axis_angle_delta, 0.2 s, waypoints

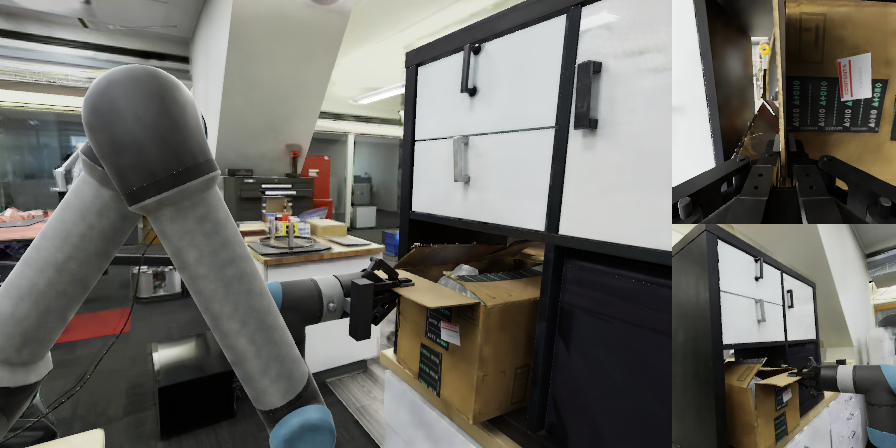R 667 47 271, 100 0 -2, -2 0 -100, 4. Camera 221 -454 483, 50 85 -14, 86 -50 2

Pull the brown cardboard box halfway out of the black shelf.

position: -2.3 -0.5 0.6; rotation: -0.17 -0.97 -0.19 0.8; gripper: 0.0
